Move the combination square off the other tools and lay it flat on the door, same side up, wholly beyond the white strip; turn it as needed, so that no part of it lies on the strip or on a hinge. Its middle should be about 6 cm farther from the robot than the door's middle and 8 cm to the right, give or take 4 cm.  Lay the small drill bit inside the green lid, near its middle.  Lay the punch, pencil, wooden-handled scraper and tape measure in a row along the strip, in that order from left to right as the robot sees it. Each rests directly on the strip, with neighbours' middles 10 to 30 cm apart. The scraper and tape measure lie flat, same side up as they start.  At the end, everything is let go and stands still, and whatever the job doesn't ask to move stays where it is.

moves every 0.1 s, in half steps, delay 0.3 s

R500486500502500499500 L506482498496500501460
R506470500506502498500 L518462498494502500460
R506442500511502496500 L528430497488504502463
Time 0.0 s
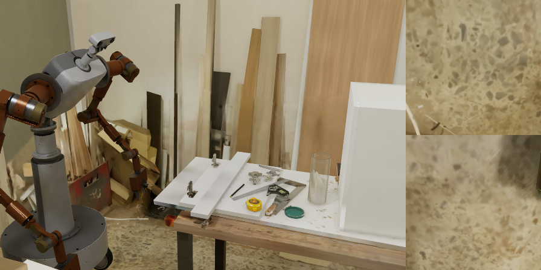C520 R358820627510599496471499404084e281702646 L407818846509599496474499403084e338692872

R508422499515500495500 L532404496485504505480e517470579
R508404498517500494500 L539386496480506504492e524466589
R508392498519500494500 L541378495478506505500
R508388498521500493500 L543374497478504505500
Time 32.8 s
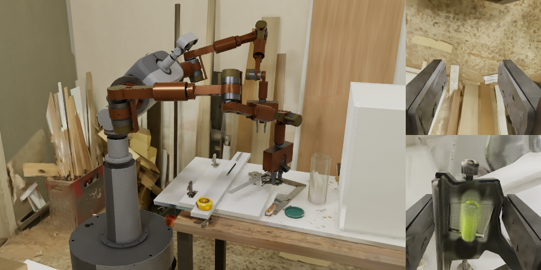C520 R575702660500600500435500424035e523597603 L575686771499600500401499511029e579565840

R436524523500460500490
R460538513500474500490
R485548505500490500490
R496538501
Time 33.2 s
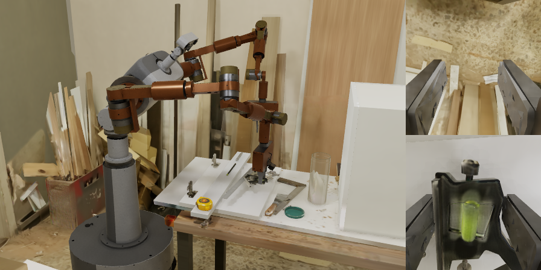C520 R561704665500600500462500407035e522595600 L575686771499600500401499511029e579565840

R498524501
R500512500
hold
hold
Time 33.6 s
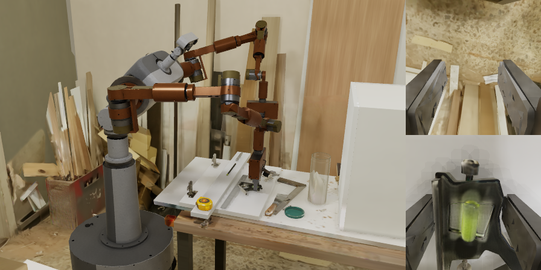C520 R557712665500600499470499405035e522599600 L575686771499600500401499511029e579565840

hold
R498498501500500500517
R500498500500500500517
R500484500500500500511
R500468500
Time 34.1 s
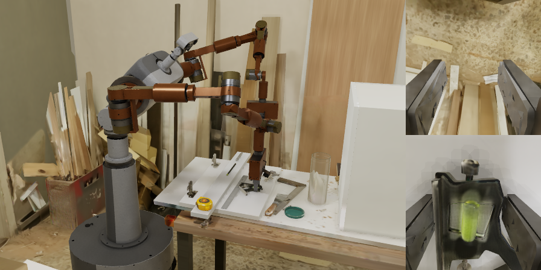C520 R557712665500600500470500405037e522599600 L575686771499600500401499511029e579565840

R513450489500488500500
R526438477500476500500
R548460459500460500500
R565484446500444500500
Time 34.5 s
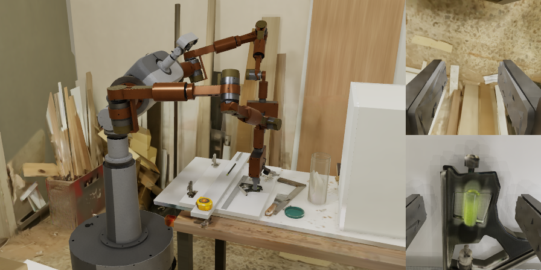C520 R557708665500600500472499404051e522597600 L575686771499600500401499511029e579565840

R577498431500434500500
R585500425500428500500
R579500431500434500500
R567500441501442502500
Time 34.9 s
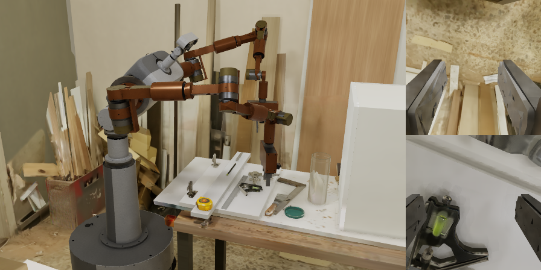C520 R569701656500600499509499400051e520596596 L575686771499600500401499511029e579565840

R549520455501456502500
R536538468500470500500
R517540486500484500500
R503536497
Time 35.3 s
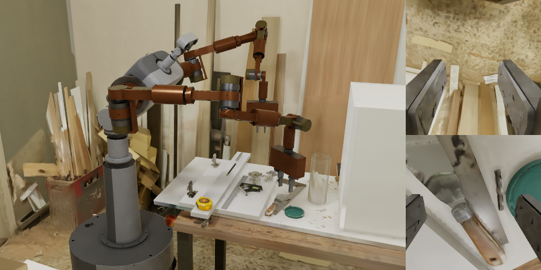C520 R584702641500600499553500416051e521602595 L575686771499600500401499511029e579565840

R498522501
R500506500
hold
hold
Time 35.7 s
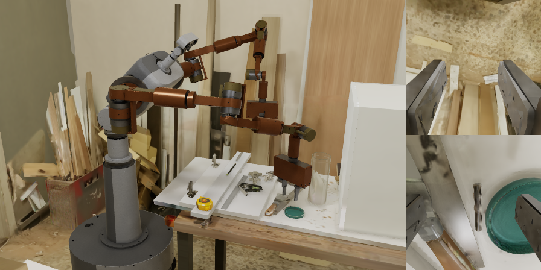C520 R587709639499600500562500421051e522607596 L575686771499600500401499511029e579565840

hold
R502504499500498500462
R503508495500494500462
R503514495500492500481
R503520495500494500495
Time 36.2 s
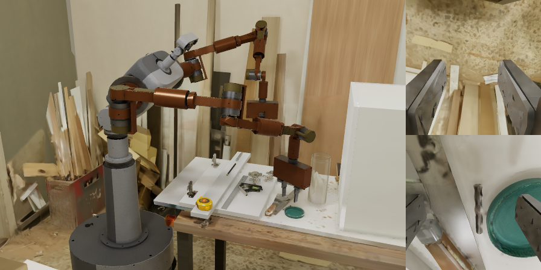C520 R587710638499600500562500422042e522608596 L575686771499600500401499511029e579565840

R503518495
R499514498
R500508500
hold
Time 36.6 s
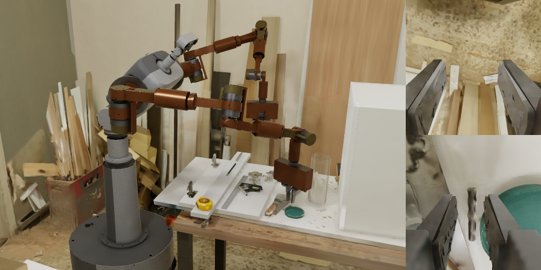C520 R588712637499600499566500424014e522610596 L575686771499600500401499511029e579565840

hold
hold
hold
R501502502
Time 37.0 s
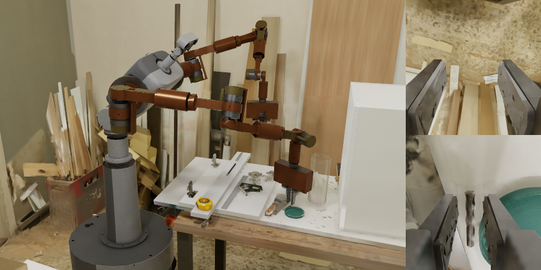C520 R588714637500600499566500424013e522611596 L575686771499600500401499511029e579565840

hold
R501502502
R501504502
R501506502
R500506500
R500504500
R501504502
R500506500
R500506500
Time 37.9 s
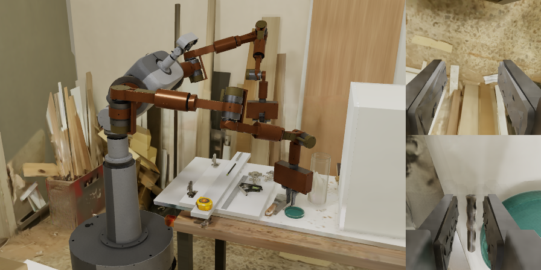C520 R588715638499600499566500425013e522612597 L575686771499600500401499511029e579565840

R500506500
R500506500
R500500500
R500500500
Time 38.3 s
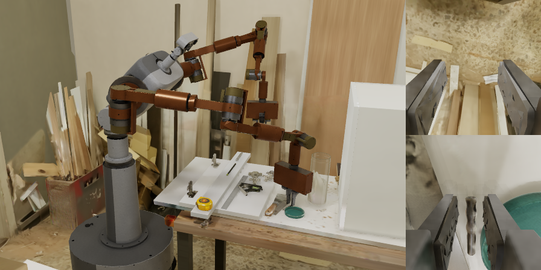C520 R589716638500600500565500424013e522612597 L575686771499600500401499511029e579565840

R500500500
R500498500
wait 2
R502500499
R502502499
R500504500
R500506500
R500506500
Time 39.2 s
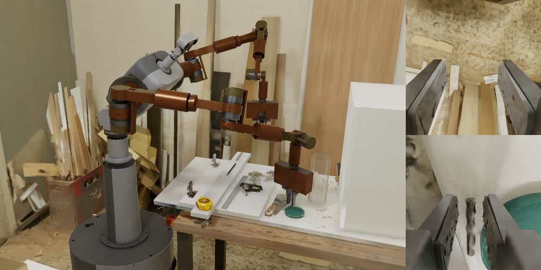C520 R589716638500600500566500424013e522612597 L575686771499600500401499511029e579565840

R500500500
hold
hold
R500498500
R500496500
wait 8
R499502498
hold
R499504498
R500504500
R500506500
R500506500
R500500500
R500500500
R498500501
R500498500
hold
hold
hold
hold
hold
hold
hold
R502500499
R500502500
R500506500
R500506500
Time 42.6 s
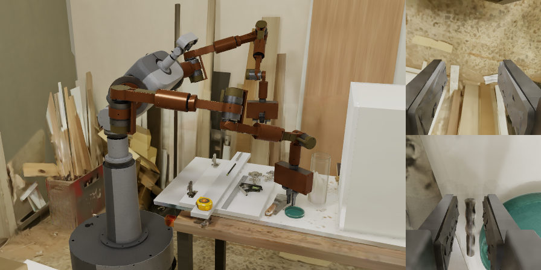C520 R589716638500600500565500424013e522612597 L575686771499600500401499511029e579565840

R500506500
R500500500
R500500500
R500502500
R500498500
R499498498
hold
R501500502
R501500504
R503502503
R505502503
R505500503
R503500503
R503500503
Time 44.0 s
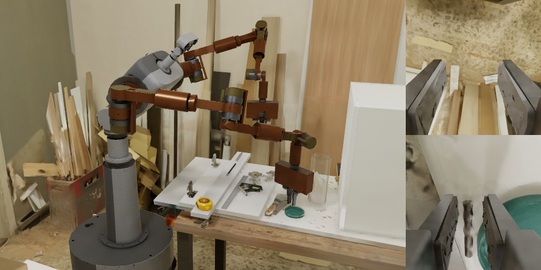C520 R590715638500600500565500424013e522612598 L575686771499600500401499511029e579565840

R503502503
hold
hold
R500504500
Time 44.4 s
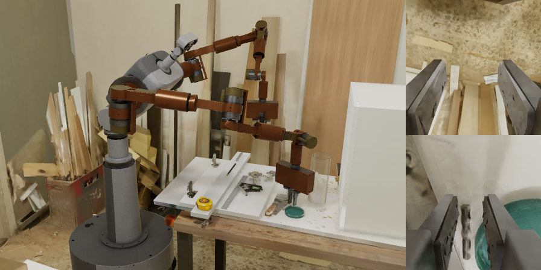C520 R590715638500600499565500424013e523613599 L575686771499600500401499511029e579565840

R500506500
R500506500
R500508500
R500500500
R500500500
hold
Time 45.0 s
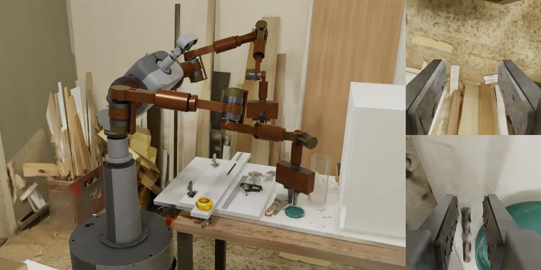C520 R591716638500600500565500424013e523613599 L575686771499600500401499511029e580565840

hold
R494502494
R487502487
R491502490
R497502497
hold
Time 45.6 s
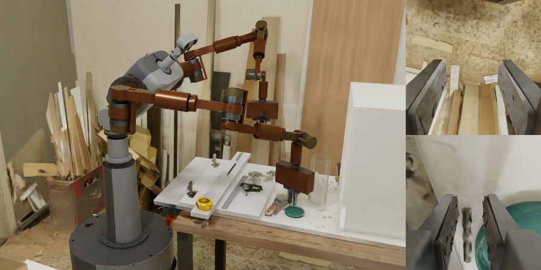C520 R590716638500600500566500425013e523613599 L575686771499600500401499511029e580565840

hold
R499500498
R499498498
R500496500
hold
R501500502
R501500504
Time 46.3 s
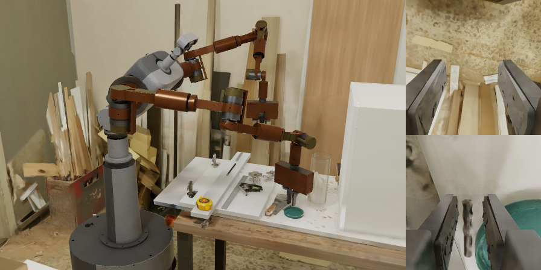C520 R589716638500600500566500425013e522612597 L575686771499600500401499511029e579565840

R503500503
R503500503
R504500505
R504500505
R503502503
R503502503
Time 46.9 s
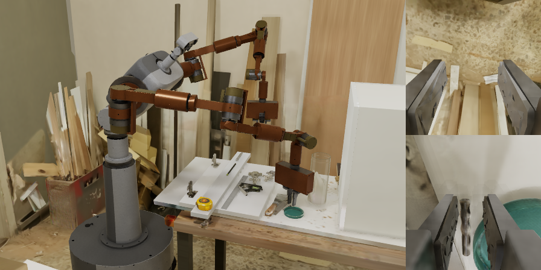C520 R590715637500600499565500424013e522612598 L575686771499600500401499511029e579565840

R503500503
R504500505
R504500505
R504500505
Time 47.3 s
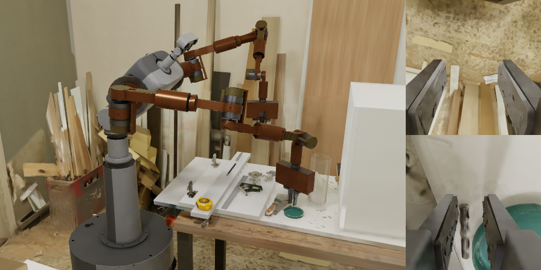C520 R590715638500600499565500424013e523613599 L575686771499600500401499511029e579565840

R503502503
R503502503
R504502505
R501500504
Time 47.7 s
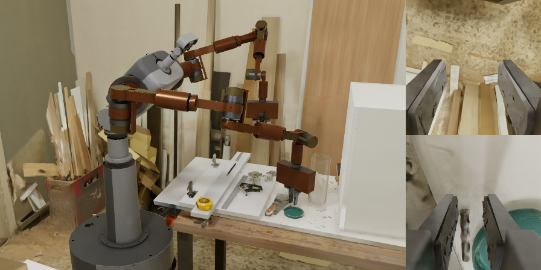C520 R591715639500600499565499424013e523613600 L575686771499600500401499511029e579565840

R501502502
R500504500
R500506500
R500506500
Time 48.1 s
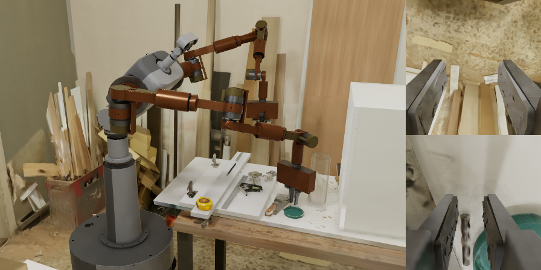C520 R592715639500600499565499424013e523613601 L575686771499600500401499511029e579565840

R500506500
R501506502
R501506502
R500506500
R500506500
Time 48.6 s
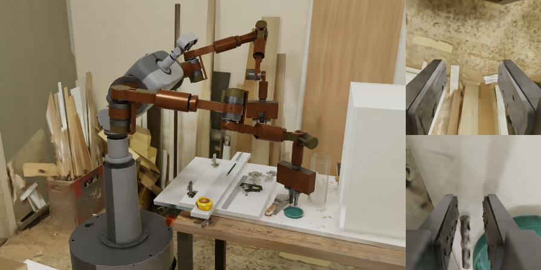C520 R592716639500600499565500424013e523614601 L575686771499600500401499511029e579565840

R500506500
R500504500
R500506500
R500506500
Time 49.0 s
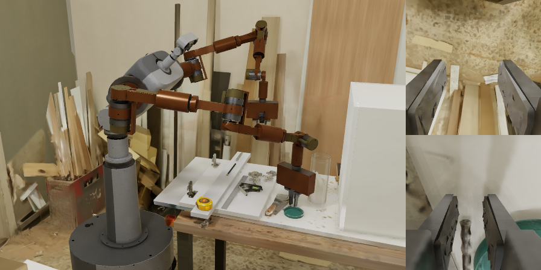C520 R592717639500600499565500424013e523615601 L575686771499600500401499511029e579565840

R500506500
R501506502
R501506502
R500500500
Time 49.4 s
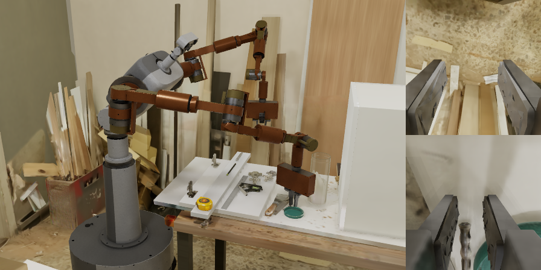C520 R592718639500600499565500424013e523615602 L575686771499600500401499511029e580565840

hold
hold
R500498500
R500496500
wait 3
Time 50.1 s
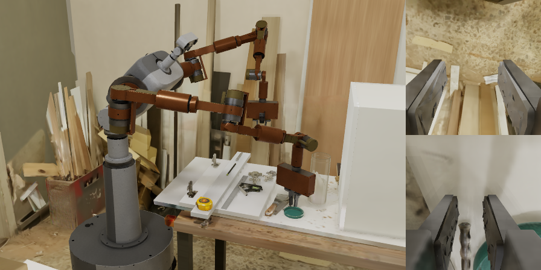C520 R592718639500600499566500425013e523615602 L575686770500600500401499511029e580565839

R497502503
R496500506
R491500499
R487500492
R487500487
R487502487
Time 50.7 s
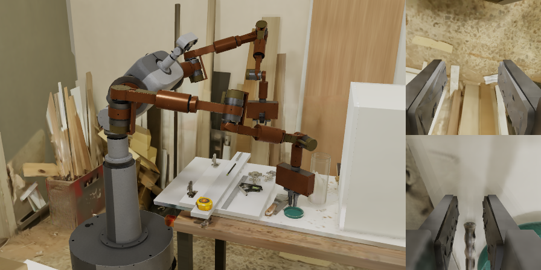C520 R591718640500600500566500425013e523615601 L575686770500600500401499511029e580565839

R493502492
R497502497
hold
hold
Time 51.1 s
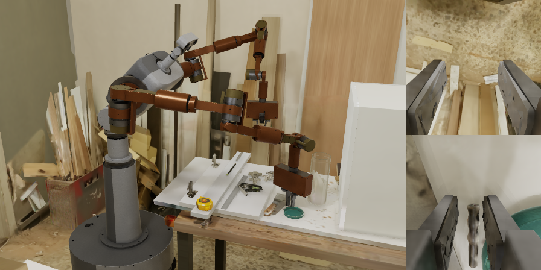C520 R588718638500600500566500425013e522614598 L575686771500600500401499511029e580565840

hold
R500500500500500500493
R500502500500500500493
hold
hold
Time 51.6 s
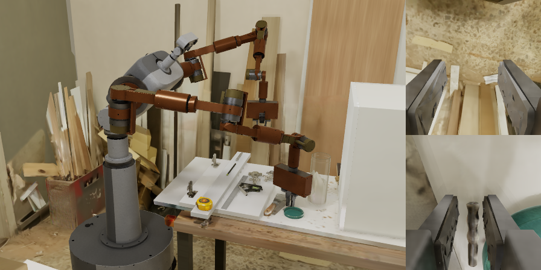C520 R588718638500600500566500425010e522614597 L575686771500600500401499511029e580565840

R500488500
R500476500
R501474502
R501476502
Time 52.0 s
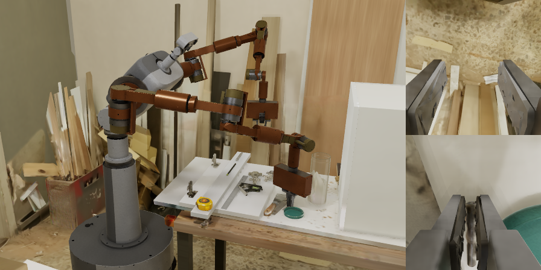C520 R588718638500600500566500425005e522613597 L575686771499600500401499511029e580565840

R500486500
hold
hold
hold
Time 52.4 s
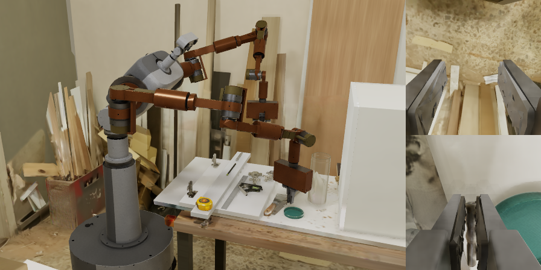C520 R588713637500600499566500425005e522611596 L575686771499600500401499511029e580565840

hold
R505502490503500497500
R510502478504500494500
R517502461508500491500
R522500451510500491500
R517506455508502491500
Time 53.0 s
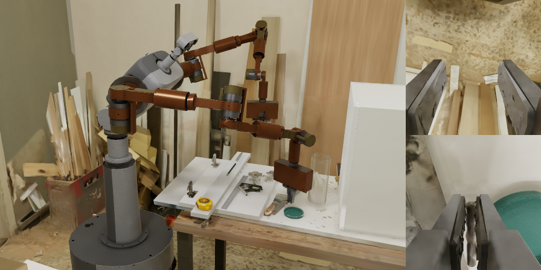C520 R589713636501600501566500425005e521610594 L575686771499600500401499511029e579565840

R512512467506500494500
R505516484
R500520494
R499512498
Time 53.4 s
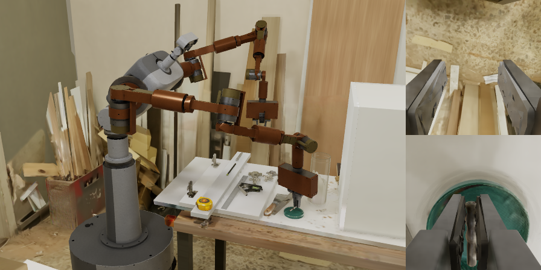C520 R593713628508600506566500425005e518611586 L575686771499600500401499511029e579565840

R500504500
hold
hold
hold
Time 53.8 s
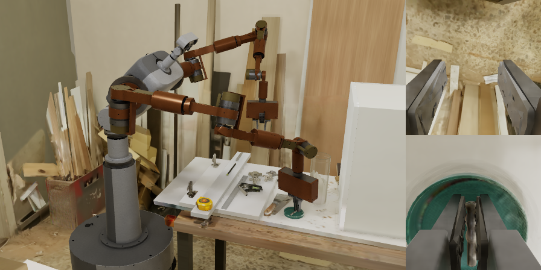C520 R593716626508599507566500425005e517613585 L575686771499600500401499511029e579565840

R500502500500500500513
R500502500500500500513
R498484501500500500505
R500468500
R495446504500498500500
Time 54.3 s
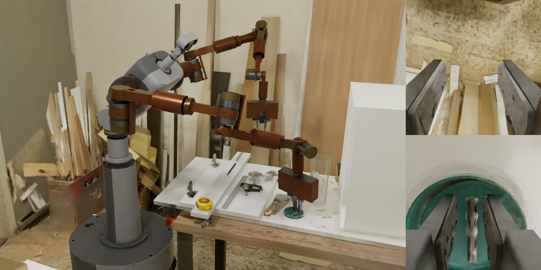C520 R593716626508599507566500425015e517612585 L575686771499600500401499511029e579565840

R488432508498494501500
R466444524495482504500
R445466539494472506500
R432482549492464507500
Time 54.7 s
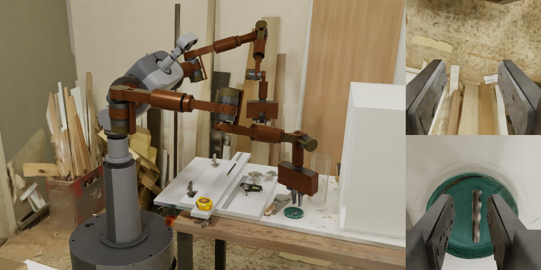C520 R592708627508599507567500426018e517608584 L575686771499600500401499511029e579565840

R428490550490462507500
R442508542491470505500
R455526531495476504500
R476534516497488503500
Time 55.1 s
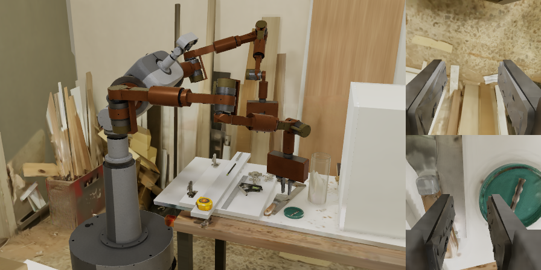C520 R580701635502600504581500441018e516601584 L575686771499600500401499511029e579565840

R493536504
R498522501
R498508501
hold
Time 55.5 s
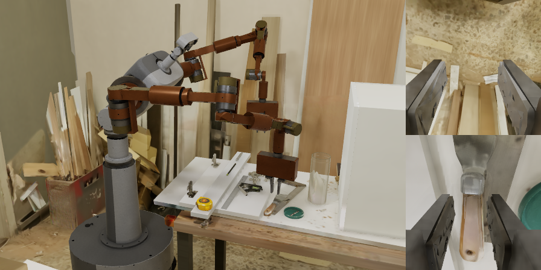C520 R573705641499600500589501453018e517601586 L575686771499600500401499511029e579565840

hold
R502514499500500500515
R503528497500502500515
R501536497
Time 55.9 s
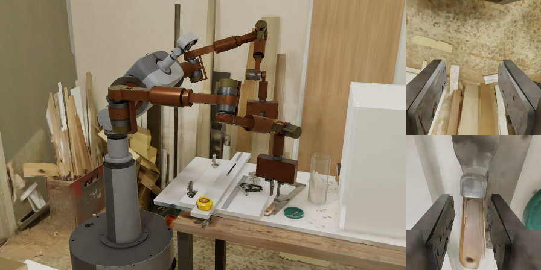C520 R572707640499600500588501453018e518603586 L575686771499600500401499511029e579565840

R502540499
R500534500
R498528501
R498516501
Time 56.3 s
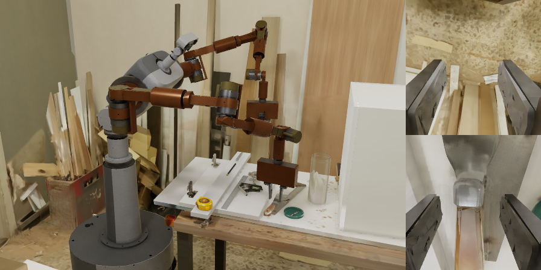C520 R573712640499600500588500452033e518605587 L575686771499600500401499511029e579565840

R498506501
hold
hold
R500500500500500500467
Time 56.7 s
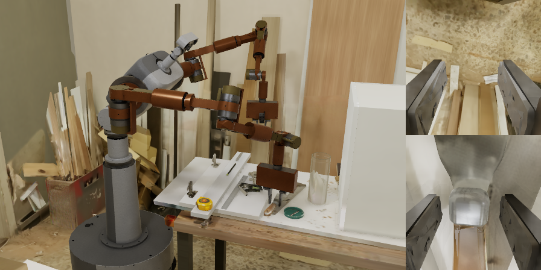C520 R573717640499600500588501452033e519608588 L575686771499600500401499511029e579565840

R500500500500500500467
R500500500500500500480
R500500500500500500480
R500500500500500500480
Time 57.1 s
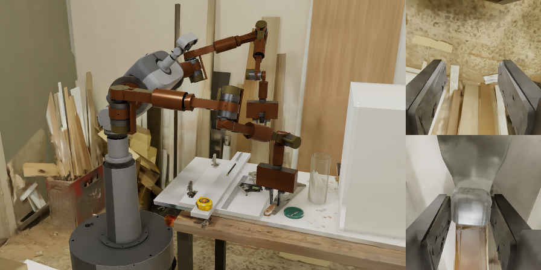C520 R573717640499600500588501452021e519608588 L575686771499600500401499511029e579565840

R500480500
R500462500
R500432500
R498412501
R472424511502498499490
R442446521502496499490
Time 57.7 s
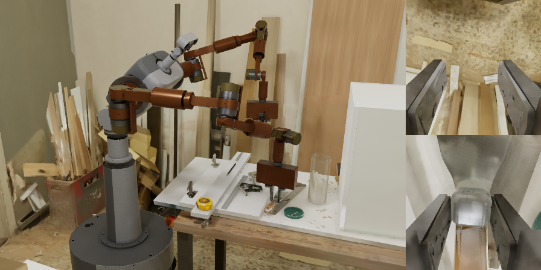C520 R573712640499600499588500453020e518605587 L575686771499600500401499511029e579565840

R411474531500494500490
R392492537500492500490
R381498542500490500490
R379498543500492500490
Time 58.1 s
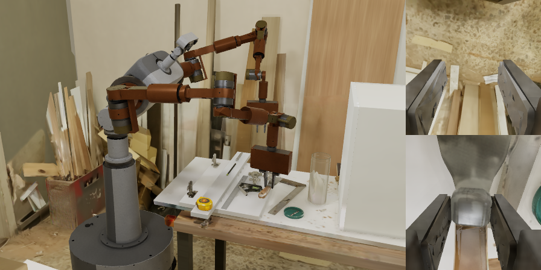C520 R564698644499600500589501454020e515595583 L575686771499600500401499511029e579565840

R377498543500492500490
R377500542499490498490
R394508536500490500490
R409514531500492500490e512504524
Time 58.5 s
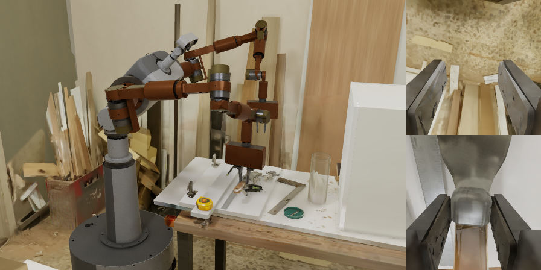C520 R539697652499600500591501459020e513590581 L575686771499600500401499511029e579565840

R445534520
R472554511
R490544503
R496530499
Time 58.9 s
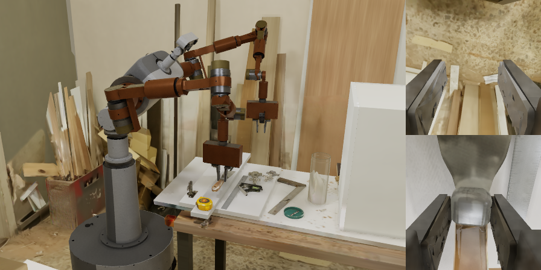C520 R519700659500600500593500464020e514588585 L575686771499600500401499511029e579565840

R500514500
hold
hold
hold
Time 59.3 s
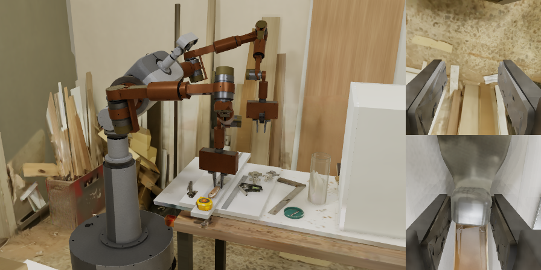C520 R516707660500600500593500464020e516593587 L575686771499600500401499511029e580565840

R500500500500500500540
R500498500500500500540
R500482500500500500528
R500468500
